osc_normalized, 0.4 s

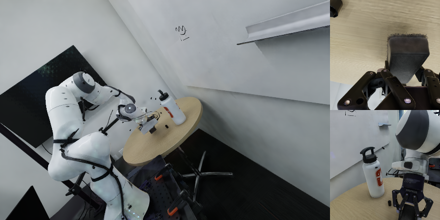R 606 -253 55, 61 -5 -79, 1 100 -6, 48. Camera -626 -282 546, 93 -11 -34, -30 -78 -56

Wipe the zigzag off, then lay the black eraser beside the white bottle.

[-0.167, -0.347, 0.574, -0.387, -0.008, 0.332, 0.82]
